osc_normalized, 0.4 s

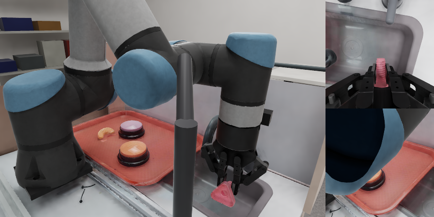R 237 -339 90, 2 3 -100, 18 -98 -3, 16. Camera -123 -502 404, 66 66 -36, 71 -71 0

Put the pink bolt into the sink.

[0.005, 0.013, -0.279, -0.004, 0.000, 0.013, 1.00]
